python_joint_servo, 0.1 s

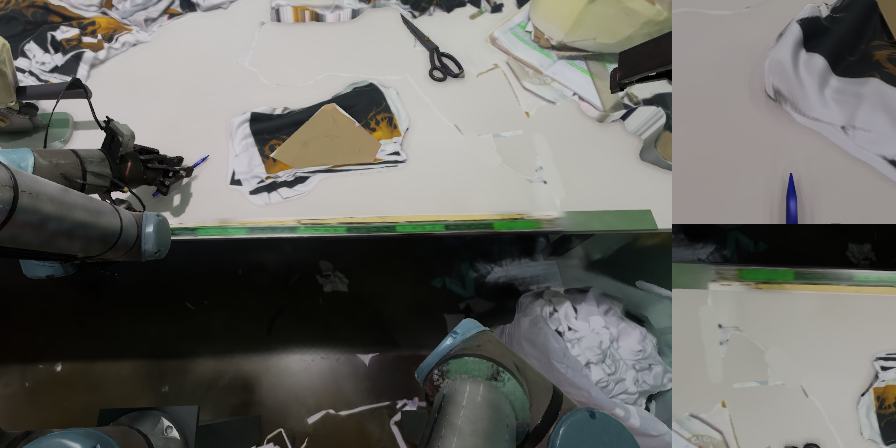R joints 45 -128 111 -95 -70 -40, 373 -354 420, 49 0 -87, 0 100 0, 88. L joints 90 -59 133 -199 -122 -142, 535 294 27, 48 -52 -71, -73 -68 0, 32. Camera 74 -3 733, 41 -2 -91, -4 -100 1
right.servo_j([0.794, -2.225, 1.940, -1.653, -1.225, -0.702])
right.gripper.move(0.088)
left.servo_j([1.573, -1.030, 2.330, -3.474, -2.122, -2.487])
left.gripper.move(0.032)

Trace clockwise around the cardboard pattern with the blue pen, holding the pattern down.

left.servo_j([1.577, -1.021, 2.326, -3.478, -2.124, -2.482])
